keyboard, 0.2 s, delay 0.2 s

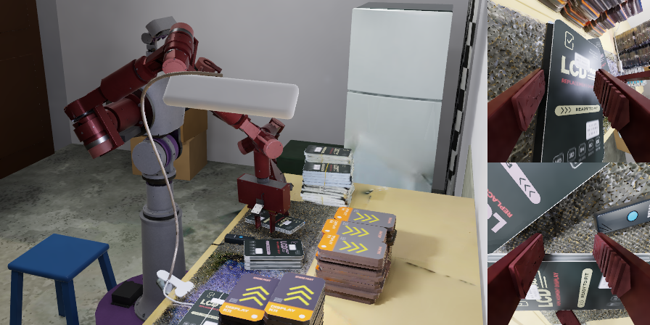R 68 783 1564, 6 99 9, -84 0 54, 44. L 127 767 1647, 20 60 -78, -38 -69 -62, 45. Camera 865, 0 34 94, 100 0 0

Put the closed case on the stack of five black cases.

R> d1 s11 q2 L> a2 f1 s9 q2 x1
